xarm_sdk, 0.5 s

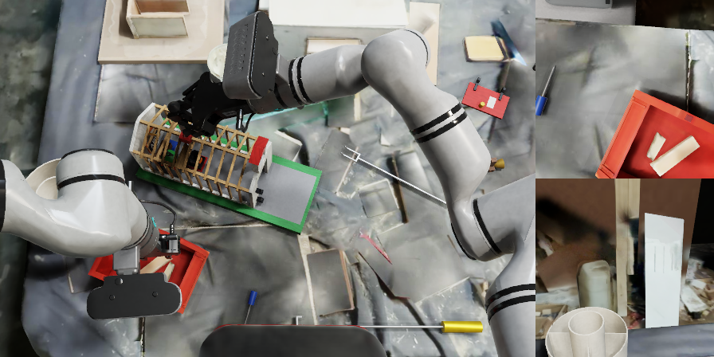R 424 134 225, 8 84 -54, 100 -9 1, 11. L 241 177 122, 2 5 -100, -7 100 5, 32. Camera 108 2 853, 32 1 -95, 0 -100 -1
right.set_servo_cartesian([424.3, 133.9, 224.5, 178.5, -57.2, 86.3])
right.set_gripper_position(148)
left.set_servo_cartesian([240.6, 176.6, 122.1, 177.0, 1.6, -176.1])
left.set_gripper_position(421)

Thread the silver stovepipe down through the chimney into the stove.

right.set_servo_cartesian([425.3, 133.4, 208.6, 178.5, -56.9, 86.2])
right.set_gripper_position(0)
left.set_servo_cartesian([240.7, 176.4, 122.1, 177.0, 1.6, -176.2])
left.set_gripper_position(428)
